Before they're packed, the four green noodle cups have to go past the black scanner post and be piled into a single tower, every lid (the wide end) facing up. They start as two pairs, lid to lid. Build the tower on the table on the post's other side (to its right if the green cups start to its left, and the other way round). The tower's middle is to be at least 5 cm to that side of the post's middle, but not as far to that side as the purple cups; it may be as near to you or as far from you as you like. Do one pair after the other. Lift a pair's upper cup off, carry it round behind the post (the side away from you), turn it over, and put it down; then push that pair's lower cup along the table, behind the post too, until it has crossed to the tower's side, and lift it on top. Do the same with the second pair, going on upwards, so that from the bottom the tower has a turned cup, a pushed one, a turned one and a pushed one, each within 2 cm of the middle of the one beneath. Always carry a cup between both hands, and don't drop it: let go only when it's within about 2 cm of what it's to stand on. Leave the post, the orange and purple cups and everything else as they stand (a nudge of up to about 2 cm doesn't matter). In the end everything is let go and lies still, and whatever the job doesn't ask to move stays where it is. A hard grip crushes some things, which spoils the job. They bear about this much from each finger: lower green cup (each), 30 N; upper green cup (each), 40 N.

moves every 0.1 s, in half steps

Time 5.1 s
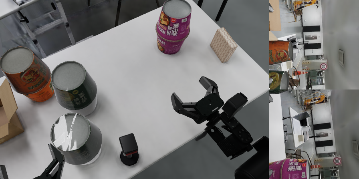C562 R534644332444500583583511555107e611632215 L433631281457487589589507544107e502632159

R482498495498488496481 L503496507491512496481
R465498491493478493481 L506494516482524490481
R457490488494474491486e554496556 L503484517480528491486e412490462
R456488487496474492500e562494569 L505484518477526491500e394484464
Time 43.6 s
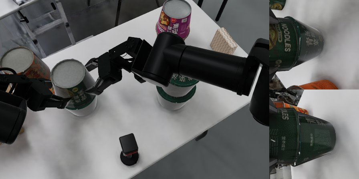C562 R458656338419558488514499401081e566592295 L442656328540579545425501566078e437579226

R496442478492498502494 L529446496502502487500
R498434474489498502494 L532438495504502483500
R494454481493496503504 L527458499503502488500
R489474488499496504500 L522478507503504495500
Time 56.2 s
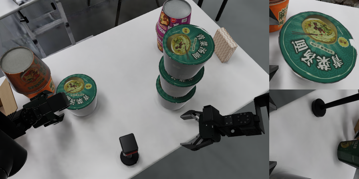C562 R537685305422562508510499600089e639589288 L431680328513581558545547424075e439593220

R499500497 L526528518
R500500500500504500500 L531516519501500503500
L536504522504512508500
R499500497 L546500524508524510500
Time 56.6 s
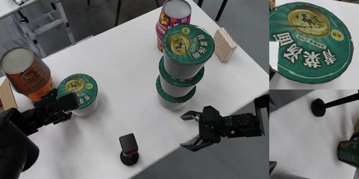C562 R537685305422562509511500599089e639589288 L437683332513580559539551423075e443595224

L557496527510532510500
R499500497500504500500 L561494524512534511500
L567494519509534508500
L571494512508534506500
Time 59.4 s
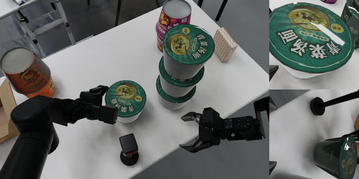C562 R537685304422562512515499599089e639589287 L475682332542578547489556418075e455597234

hold
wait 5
L521502490496506499500
L542502480491512499500
L560502473486516495500
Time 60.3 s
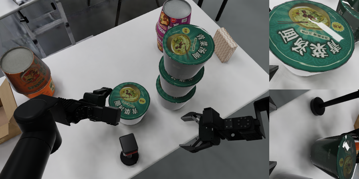C562 R537685304422562512515499599089e639589287 L480682329544580541485552416075e455597234

L566502467485518494500
L568504464482516495500
L567506461479514495500
L567506458476510493500
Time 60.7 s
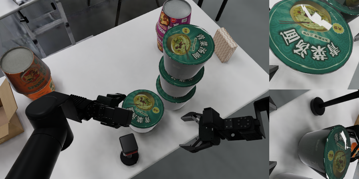C562 R537685304422562512515499599089e639589287 L491683322550583525478540411075e457598235

L565506457474508492500
L541504475485506494500
L536502479483502493500
L534502472478498493500
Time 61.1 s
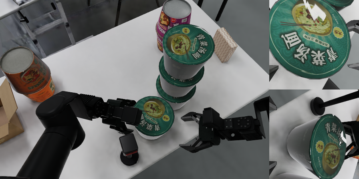C562 R537685304422562512515499599089e639589287 L499684315554583511478527406075e460599236

L537502474478498493500
L526500484489500495500
L520500489489496495500
L517502485486494493500
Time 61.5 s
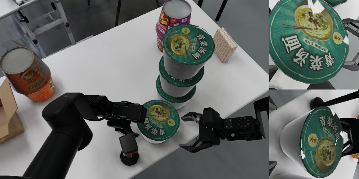C562 R537685304422562512515499599089e639589287 L504685311557582503481517403075e461600236

L520502485484496492500e516516498
L518502488487496494500
L516500494492496494500
L513498492487492491500
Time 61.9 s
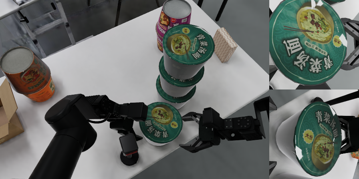C562 R537685304422562512515499599089e639589287 L506685309560580498483510402075e463602236

L514500490482488488500
L516502491481486489500
L511502495490492493500
L507498500
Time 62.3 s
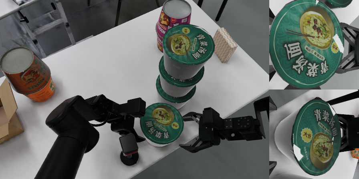C562 R537685304422562512515499599089e639589287 L507685307565576494491500400075e465604236

L504498501
L504498501
L504498501
L504498501
L504498501
L504498501
hold
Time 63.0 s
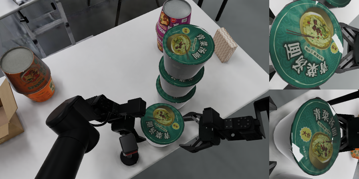C562 R537685304422562512515499599089e639590287 L508685307566575494491500400075e465604236

hold
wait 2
R475502505500500500491 L503500499
R451504508500500500491 L507500500
R448496508501500503488 L516502498
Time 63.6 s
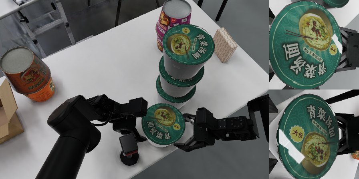C562 R532686305423563512515500599081e636591289 L509685308566575495492500400075e465604236

R463492509501500503493 L524502497
R473490504501500503495 L525500495
R473488504 L523498494
R476468503 L519480496
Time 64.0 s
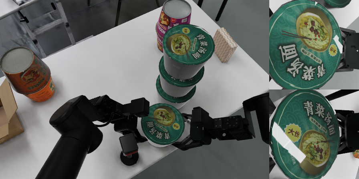C562 R531687305424564512516500599079e635591289 L510685307565576495493500400075e463603235

R474450502501500506506 L517464497499502494500
R469432506503500509500 L514446500500504490500
R467426509503498509500 L511440502502504487500
R466424511502498511500 L509438504502504487500
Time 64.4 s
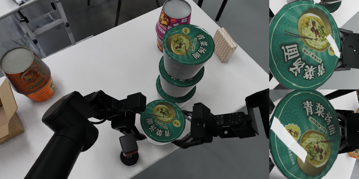C562 R529679305424563513517500599079e637588290 L509677308568573495493499400076e458601233

R466422508504500512500 L509438504500504486500
R466422508504500512500 L508438503500504486500
R466420508504498512500 L508438503501504484500
R471442507503498509500 L511460502501504488500
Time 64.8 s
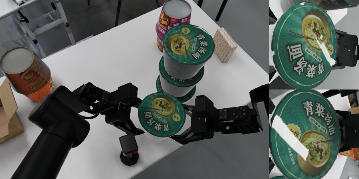C562 R527669306422561514517500598079e639584290 L507666308574567494493499400076e454599232

R475464505502498508500 L514484500502504494500
R479476503503498507500 L518496498
R480478501503498507500 L518496498
R480478501503498507500 L519496496
R480478501503498507500 L519496496
R480478501503498507500 L519496496
R480478501503498507500 L519496496
R473450504503498509500 L514468497500504490500
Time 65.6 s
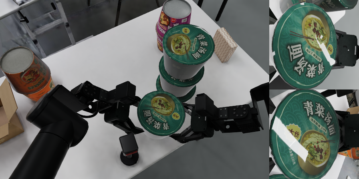C562 R526667306421560514517500598079e640583289 L507665309575566494492499400076e454598232

R468422505503498514500 L509440501498504484500
R463402509504498515500 L505422503501504481500
R466402508504498515500 L506422502501504481500
R467402506504498515500 L509422501500504483500
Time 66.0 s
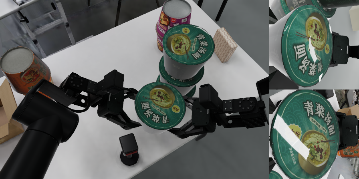C562 R524654307418556514518501598079e643579289 L505651309582557493492499400077e450596231

R469402506504498515500 L509424501500504486500
R472400505504496515500 L512422501500502486500
R475398505504496515500 L514424497500502486500
R481398504504496515500 L518424498502502487500
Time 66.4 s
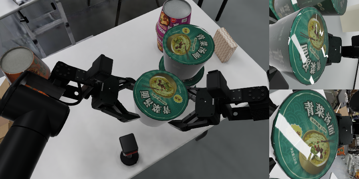C562 R522640308415551514518501598079e646574287 L504636310587549494493499400077e446592230

R484398502506494516500 L522424496501502488500
R489400502507494514500 L525424495501500491500
R492400502505494513500 L528426495502500494500
R498400503505492513500 L533426498502500494507e490492493
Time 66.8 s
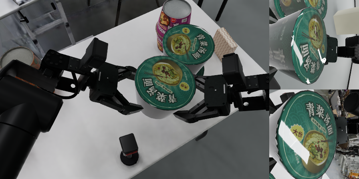C562 R523625309412547513515501599079e651569284 L506622311589545496496499400078e442588228

R503402507505490513500 L537426499501498496500e494492498
R508408510504488512500 L542430502501496496500
R512410515504486512500 L544432506502496497500
R515416525504486512500 L549440517502494497500
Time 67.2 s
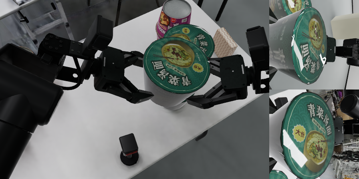C562 R528611312410542507509501600079e655564279 L511608313590543502502499400078e441585228

R517424531505484511500 L551446525501492498500
R520438542504482508500 L552458533501490498500
R518446551504482508500 L552464540503490499500
R516458555503482507500 L551476546502488497500
